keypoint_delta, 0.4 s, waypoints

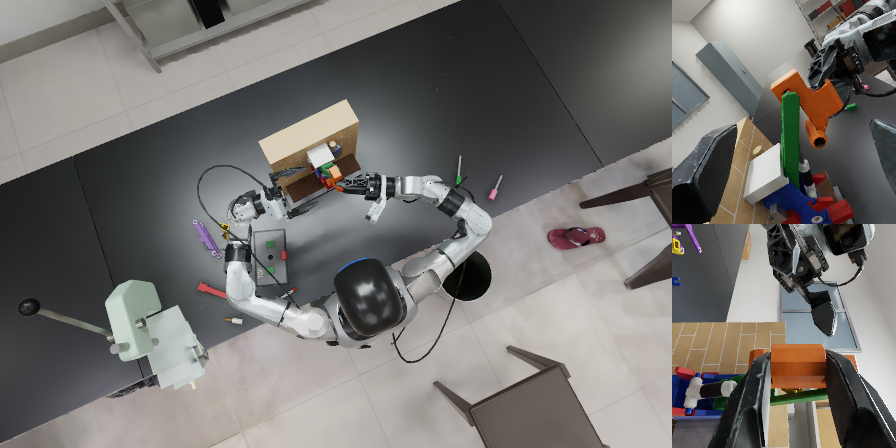R 3 907 297, -100 -3 2, 3 -100 -1, 30. L -73 886 289, 94 -7 34, 31 58 -75, 82. Camera 1189, -1 98 22, 100 1 0

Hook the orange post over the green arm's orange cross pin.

R500506500501495500498517500 L500500500502503497499498504
